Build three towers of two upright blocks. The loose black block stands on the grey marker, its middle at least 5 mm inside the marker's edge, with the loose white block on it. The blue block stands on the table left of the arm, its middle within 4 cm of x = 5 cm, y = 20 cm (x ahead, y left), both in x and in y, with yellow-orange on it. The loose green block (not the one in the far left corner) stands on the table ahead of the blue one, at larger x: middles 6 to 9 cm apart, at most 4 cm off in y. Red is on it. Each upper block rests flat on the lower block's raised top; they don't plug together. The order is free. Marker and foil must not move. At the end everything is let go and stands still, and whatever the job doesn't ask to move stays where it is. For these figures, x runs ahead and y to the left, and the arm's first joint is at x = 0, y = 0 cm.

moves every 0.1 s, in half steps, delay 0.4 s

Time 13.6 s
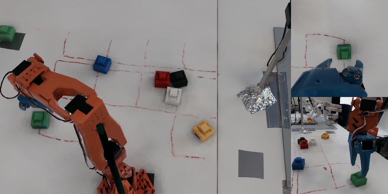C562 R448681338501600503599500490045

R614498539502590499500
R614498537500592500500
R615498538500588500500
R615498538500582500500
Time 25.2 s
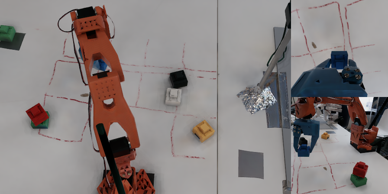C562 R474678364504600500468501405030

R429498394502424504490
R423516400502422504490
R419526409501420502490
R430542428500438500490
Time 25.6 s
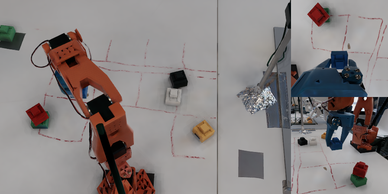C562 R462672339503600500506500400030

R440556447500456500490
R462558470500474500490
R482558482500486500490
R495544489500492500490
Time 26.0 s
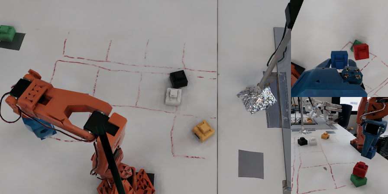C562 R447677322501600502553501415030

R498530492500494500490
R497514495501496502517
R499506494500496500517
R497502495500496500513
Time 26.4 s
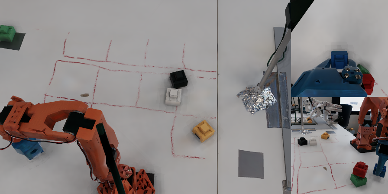C562 R442687319500600502561501421030

R497502495
R497502495
R497500495
hold
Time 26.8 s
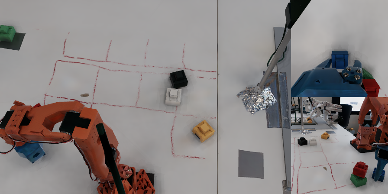C562 R442689318500600502562501421043

hold
hold
hold
hold
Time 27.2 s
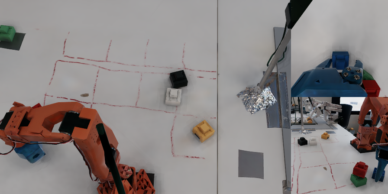C562 R442689318501600502562501422045

R503494496
R506486495500496500500
R504462500501502502500
R501440506502508504500
R520424521502524504500
R544416534502538504500
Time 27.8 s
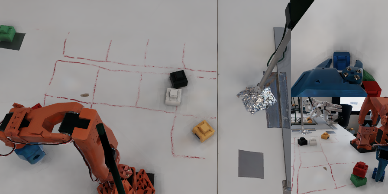C562 R442689317501600502563501423045

R575436552501562502500
R597458564501580502500
R605478562499590498500
R600490557500594500500
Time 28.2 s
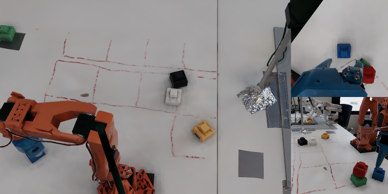C562 R446678318502600501558500419045

R596496557502594499500
R595496560503594501500
R599498560502594499500
R604498560502594499500
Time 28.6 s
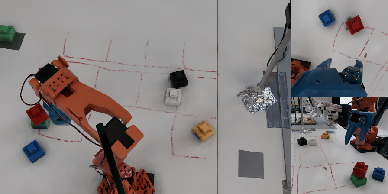C562 R464670331502600502507502400045

R610500559500590500500
R614500559499584498500
R610512555500572500500
R604524551498560501500
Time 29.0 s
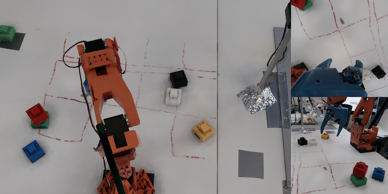C562 R486670344503600500438502421045

R580538538500542500500
R558548527502530499500
R534544514500518500500
R519538502498512501500
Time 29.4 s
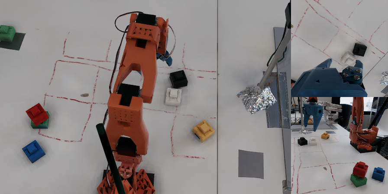C562 R505671355504600500410503456045

R510520497500508500500
R506506495498506501500
R507500496
R507500496
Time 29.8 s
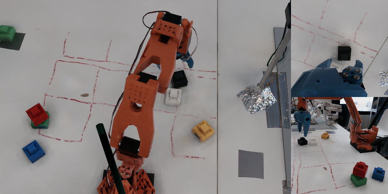C562 R514680360504600499404503471045

R507500496
R507500496
R504500498
hold
hold
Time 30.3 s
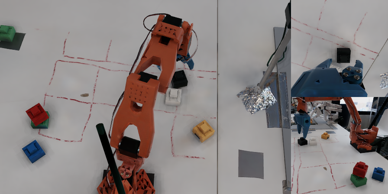C562 R515682360504600499404503472045

hold
hold
R500514500
R500530500
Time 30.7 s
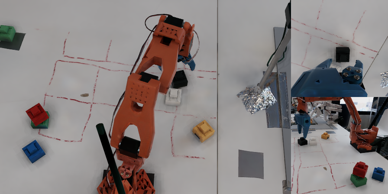C562 R515682360504600498404503473045

R500536500
R499532498
R503522501
R506514504502502499500
R506506504502502499469
R504500500500502500469
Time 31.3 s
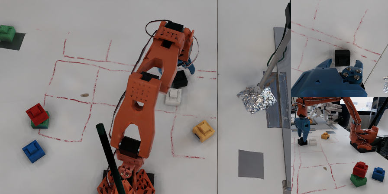C562 R516687360504600499404503474045

R502500499500500500479
R501500502500500500485
R501500502500500500485
R501498502500500500485
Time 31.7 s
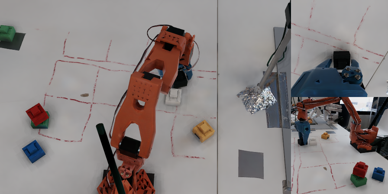C562 R516690360504600498403503475033

hold
hold
R501480502502500499490
R501460502
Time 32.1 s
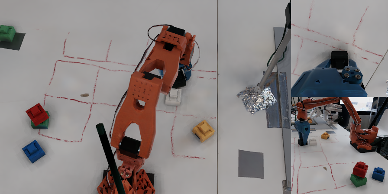C562 R517690360504600498403503475031

R507446492504508498490
R516436483505514497490
R538452452504534498490
R557470427504552498490
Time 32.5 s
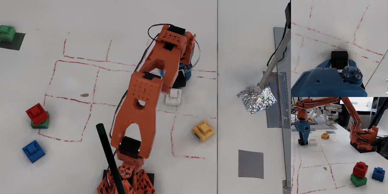C562 R516688359503600496403502475030

R569486405502568499490
R572492403504574498490
R572498399502576499490
R571500400502578499490
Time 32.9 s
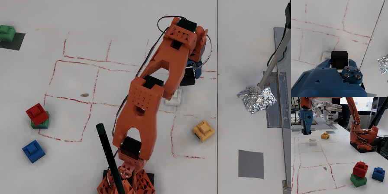C562 R522678352503600497400503493030

R567502406502574499490
R565504411502566499490
R555520426500552500490
R545532442501540497490
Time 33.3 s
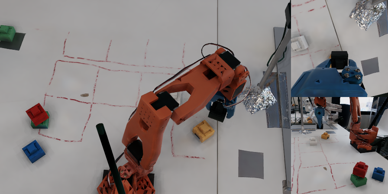C562 R538677328500600496415502552030

R523544470500520500490
R510552488500508500490
R502544499
R497532499
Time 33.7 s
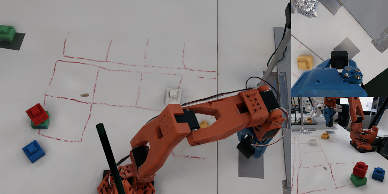C562 R549680314499600496439502579030

R500514500499500498517
R497504499500500500517
R500500500499500498513
hold
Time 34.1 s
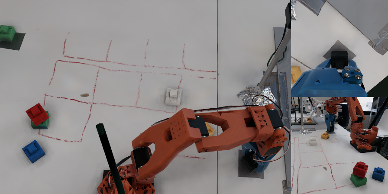C562 R551689311500600496444503583030

hold
hold
R497492508500496500500
R496486513500494500500
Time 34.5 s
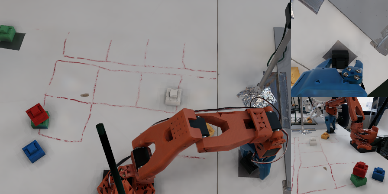C562 R551690311499600496444503583045

R497466513501494497500
R498446510
R477448530501488497500
R455456549501478497500
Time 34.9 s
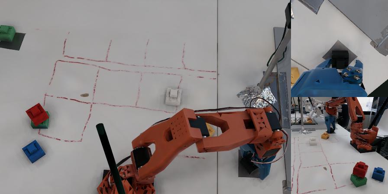C562 R551690311499600496444503583045

R430476571500462500500
R419488583501452497500
R411494589501442497500
R408496589501440497500
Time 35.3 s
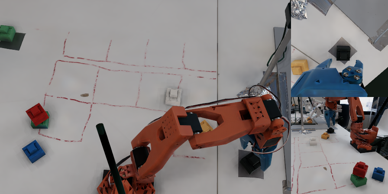C562 R547680316501600497439503579045

R412498584502442499500
R414500579500444500500
R428502567502452499500
R442506558504460498500
